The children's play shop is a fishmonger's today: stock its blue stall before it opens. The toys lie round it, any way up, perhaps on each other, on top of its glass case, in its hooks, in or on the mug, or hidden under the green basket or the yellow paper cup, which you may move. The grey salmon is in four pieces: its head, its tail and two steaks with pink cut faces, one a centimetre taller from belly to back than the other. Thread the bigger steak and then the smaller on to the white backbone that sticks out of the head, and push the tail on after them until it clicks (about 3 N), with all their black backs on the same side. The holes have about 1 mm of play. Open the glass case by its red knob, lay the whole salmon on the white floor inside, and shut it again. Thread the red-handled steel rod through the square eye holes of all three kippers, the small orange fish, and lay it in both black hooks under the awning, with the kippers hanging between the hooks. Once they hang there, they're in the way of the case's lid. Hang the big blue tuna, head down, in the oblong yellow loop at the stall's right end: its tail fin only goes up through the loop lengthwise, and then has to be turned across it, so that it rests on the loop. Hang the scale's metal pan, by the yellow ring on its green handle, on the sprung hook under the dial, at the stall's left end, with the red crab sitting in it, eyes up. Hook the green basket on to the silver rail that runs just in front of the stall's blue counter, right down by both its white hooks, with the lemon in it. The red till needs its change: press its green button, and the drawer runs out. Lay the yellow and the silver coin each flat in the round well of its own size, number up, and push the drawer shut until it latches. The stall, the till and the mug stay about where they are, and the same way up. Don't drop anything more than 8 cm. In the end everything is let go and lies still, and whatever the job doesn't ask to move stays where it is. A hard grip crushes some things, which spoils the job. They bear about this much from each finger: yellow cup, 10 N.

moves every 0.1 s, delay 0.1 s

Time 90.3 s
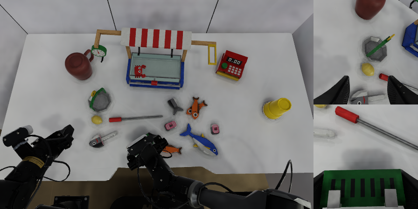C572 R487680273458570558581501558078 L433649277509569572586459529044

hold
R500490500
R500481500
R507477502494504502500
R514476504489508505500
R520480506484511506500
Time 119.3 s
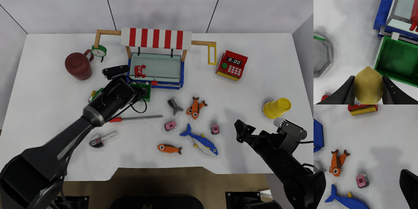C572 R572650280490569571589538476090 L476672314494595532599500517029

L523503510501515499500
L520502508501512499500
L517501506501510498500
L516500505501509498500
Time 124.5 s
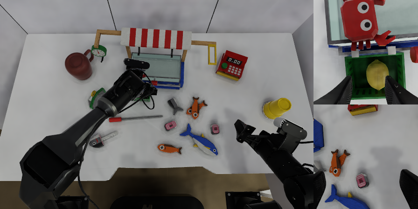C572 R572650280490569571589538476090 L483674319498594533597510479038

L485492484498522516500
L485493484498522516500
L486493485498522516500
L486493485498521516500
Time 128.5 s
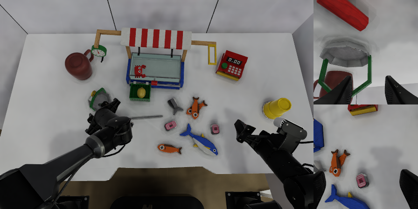C572 R572650280490569571589538476090 L447675300446572544437501422038

L498498499
L498498499
L498499499
hold
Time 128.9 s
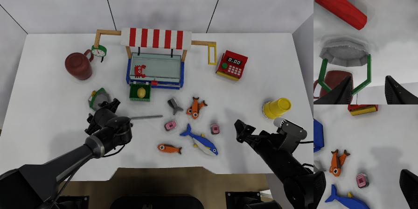C572 R572650280490569571589538476090 L447674300446571544437500422038

hold
hold
hold
L495506504
L492511508
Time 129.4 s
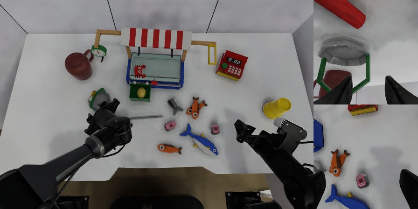C572 R572650280490569571589538476090 L446674300445571544437500422038

L493512508
L495514508
L496514507
L497513507
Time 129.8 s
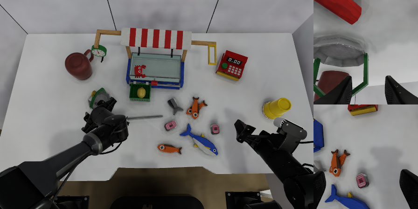C572 R572650280490569571589538476090 L442677302445571544437499422038

L497512506
L499511505
L499511505
L499511505499500499500
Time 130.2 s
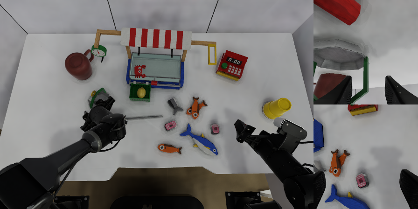C572 R572650280490569571589538476090 L441679304445571544437499422038

L498511505
L499509504
L501507503
L502506502
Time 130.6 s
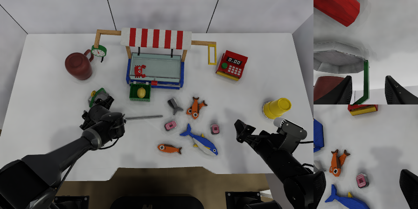C572 R572650280490569571589538476090 L440680305444571543437499422038

L502506501
L502505501
L502504501500500499495
L502503500500500500495
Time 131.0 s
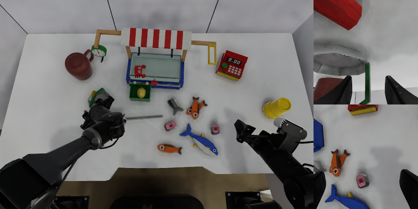C572 R572650280490569571589538476090 L440681305445571543437499422036

L501501500500500500490
L501500500500500500490
L501500500500500500490
L501499500500500500490
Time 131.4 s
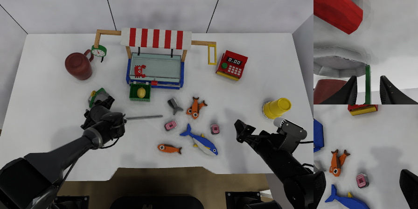C572 R572650280490569571589538476090 L440682305445571543437499422023

L501500500500500500490
L501500500500500500490
L501500500500500500492
L501499500500500500494
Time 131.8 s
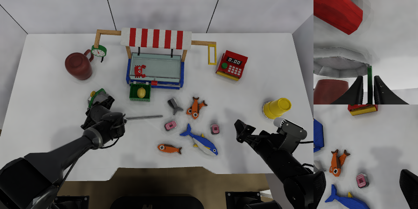C572 R572650280490569571589538476090 L440682305445571543437499422008

L501499500500500500495
L501499500500500500495
L500500500500500500495
L500500500500500500495
L500499500500500500505
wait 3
L500490500
L500481499
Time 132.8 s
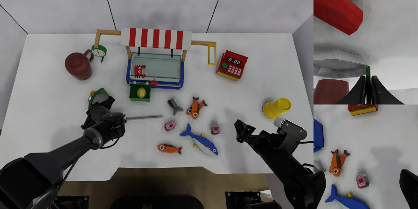C572 R572650280490569571589538476090 L440682305445571543437499422006

L499475508500506500500
L498473516502512501500
L497477523502517501500
L497480527502521501500
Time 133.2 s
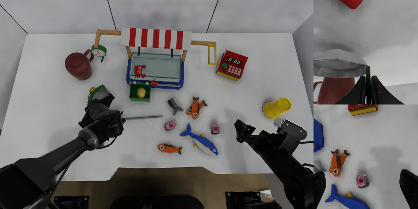C572 R572650280490569571589538476090 L441675308449571548430499429006

L498486528502523501500
L498491526501524501500
L500498526501524501500
L501501527500524501500
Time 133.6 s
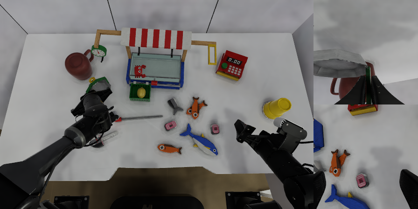C572 R572650280490569571589538476090 L440672317462571560415499447006

L503502529500523501500
L504503529499522501500
L504503524500517500500
L505501522500513500500
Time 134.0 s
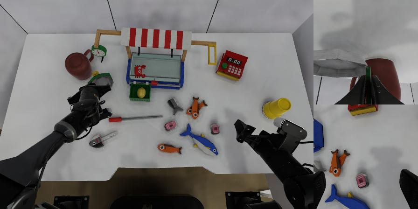C572 R572650280490569571589538476090 L440674325475572565406498466006

L504499519501510499500
L503498518501509500500
L502498515501507499500
L502499513501506499500
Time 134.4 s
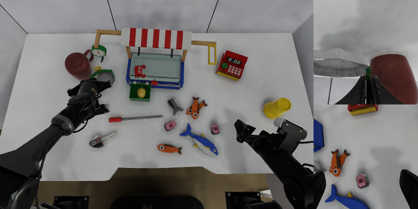C572 R572650280490569571589538476090 L441674331482572568403498477006

L502499511501505498500
L502498511501505498500
L502498511501505498500
L501498509501504499500
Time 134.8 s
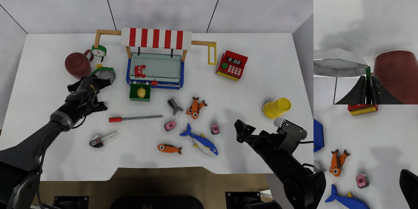C572 R572650280490569571589538476090 L441675334486572569402498483006

L501498506
L500498504
L500497503
L500497503
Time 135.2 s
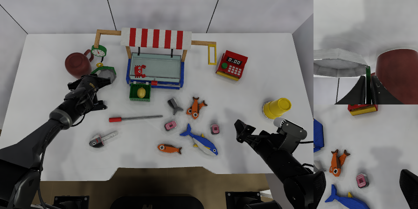C572 R572650280490569571589538476090 L441675335487572569401498484006

L500497503
L500498502
hold
hold
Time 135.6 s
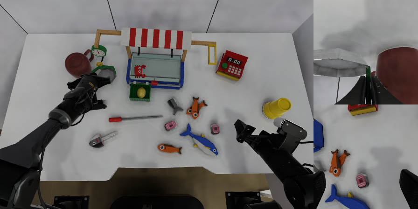C572 R572650280490569571589538476090 L441674335488571569401499485006

hold
L501501504502503501500
L503502508504507502500
L503503511503506501500
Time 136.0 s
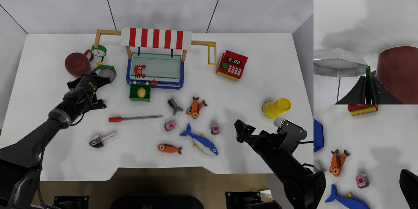C572 R572650280490569571589538476090 L442674336489570570401499486006

L502505512501504501500
L501506512
L501506512
L501504508
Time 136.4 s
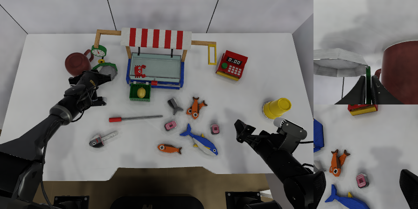C572 R572650280490569571589538476090 L442676340492569572400498491006

L500503507
L500501507
L501501509
L501503506
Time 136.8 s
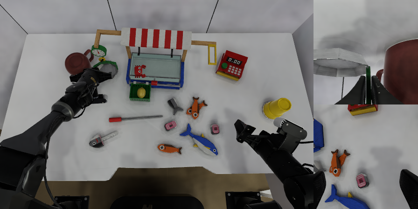C572 R572650280490569571589538476090 L442676343492569572400498491006

L500505503
L499506500
L499506500
L499506500
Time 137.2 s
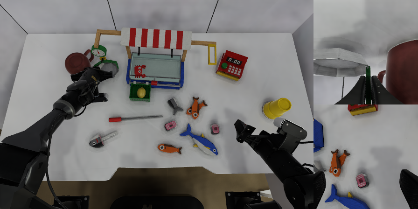C572 R572650280490569571589538476090 L443677344492569572400498491006

L499505499
L499505498
L499504498
L499504498500500501516
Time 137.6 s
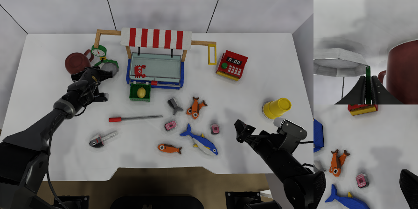C572 R572650280490569571589538476090 L443678345492568573400499491006

L499504498500500501516
L499504498499500501510
L499504497
L500503498
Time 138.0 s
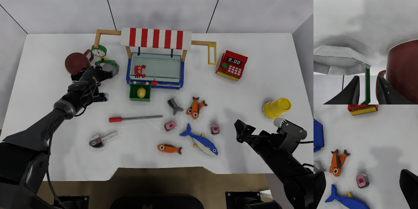C572 R572650280490569571589538476090 L443678345492568573400498491020

L500503498
hold
hold
hold
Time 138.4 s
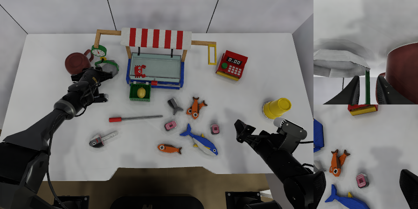C572 R572650280490569571589538476090 L442678344492569572400498491020

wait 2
L502491490
L503483480
L506476476
L507472478
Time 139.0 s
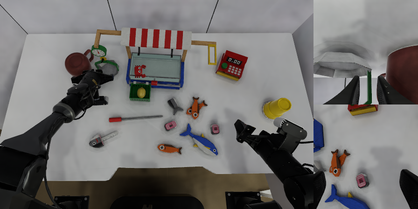C572 R572650280490569571589538476090 L444676339493569572400498492020

L518470479503500501500
L529468478504501501500
L535470480504501501518
L536473483504501500518
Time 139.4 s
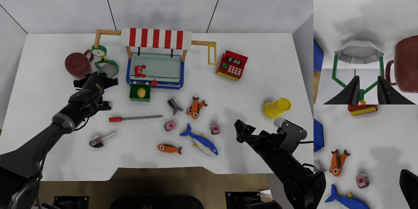C572 R572650280490569571589538476090 L453667333494567574400497495029

L534476485503500499509
L523480491503499499500
L526481494504499498516
L531482496504500498516
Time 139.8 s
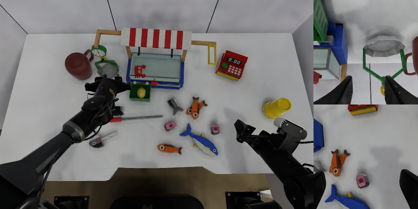C572 R572650280490569571589538476090 L463663328495566575400497496045

L536482497504500498509
L528486499504500499500
L524492501
L520496503502499499500
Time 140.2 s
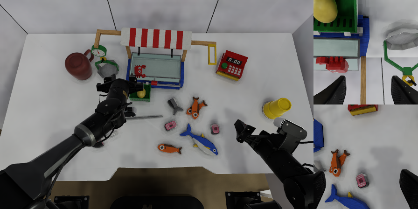C572 R572650280490569571589538476090 L474659327497564577400499498053

L520496505
L517496505503500499500
L514495504
L511495504
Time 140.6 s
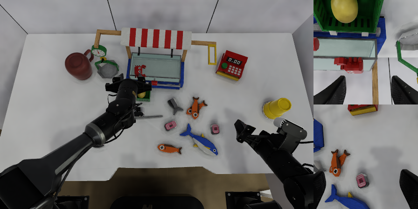C572 R572650280490569571589538476090 L481660328498563577400499499053

L509494504
L508494504
L508495504502500500500
L508495504
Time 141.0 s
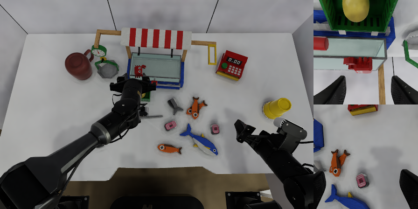C572 R572650280490569571589538476090 L484660328499563578400499499053

L506495503
L503495503
L501495503
L500495503
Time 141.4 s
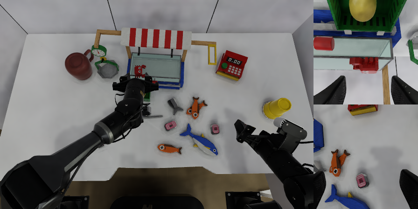C572 R572650280490569571589538476090 L485660328499563578400499500053

L500495502
L500494502
L500496502
L500497501
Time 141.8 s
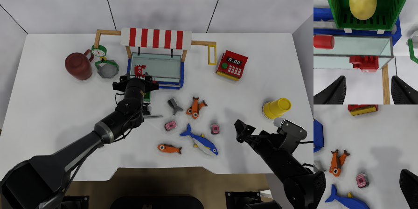C572 R572650280490569571589538476090 L485659329499562578400499499053

hold
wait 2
L500505507
L500510513
L499510513
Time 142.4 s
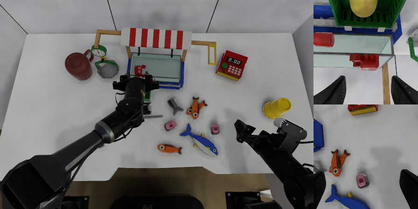C572 R572650280490569571589538476090 L485660330498562579400499498053

L499510513500499499500
L500508512
L501507512
L500506510
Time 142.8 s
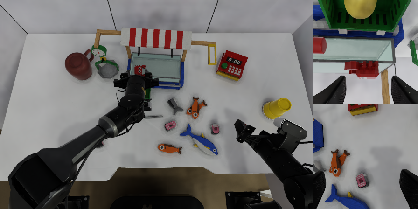C572 R572650280490569571589538476090 L485663334496562579400498497053

L500504508
L500504508
L501505509
L501505509
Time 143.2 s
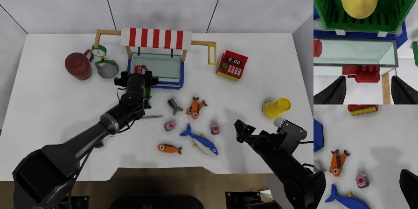C572 R572650280490569571589538476090 L485665336496562579400498497053

L500504507
L500502504
L500500503
L500500502
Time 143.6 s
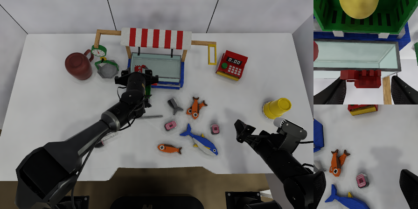C572 R572650280490569571589538476090 L485666337496562579400498497053

L500500502
L500500502500501499495
L500500502500501500495
L500500501500500500490
L500500500500500500490
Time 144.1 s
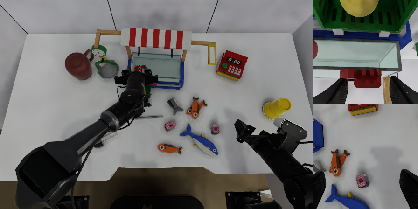C572 R572650280490569571589538476090 L485666338497562579400499497048

L500500500500500500490
L500500500500500500490
L500500500500500500490
L500500500500500500490
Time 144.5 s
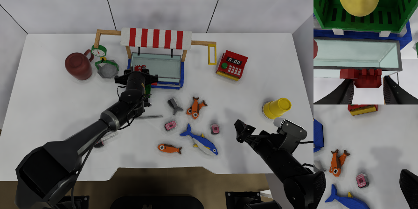C572 R572650280490569571589538476090 L485666338497562579400499497031

L500500500500500500490
L500500500500500500490
L500500500500500500495
L500500500500500500495
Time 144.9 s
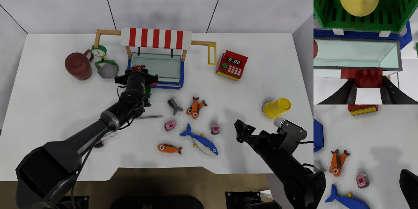C572 R572650280490569571589538476090 L485666338497562579400499497028

L500500500500500500495
L500500500500500500505
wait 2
L500491500
L500482500
L493483499
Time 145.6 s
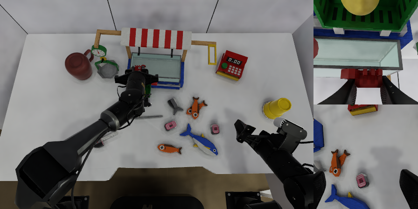C572 R572650280490569571589538476090 L485665338498562579400499498028

L485486498500498500500
L470493497500496500500
L460501495499495501500
L465503495499496501500
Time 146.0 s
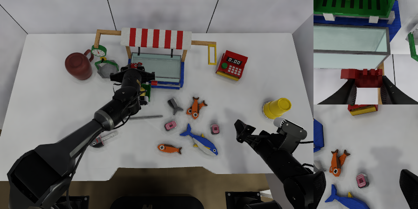C572 R572650280490569571589538476090 L478662337495562578400498495028

L465506495499496501500
L464507495499496501500
L460510494499495500500
L471507495500496500500
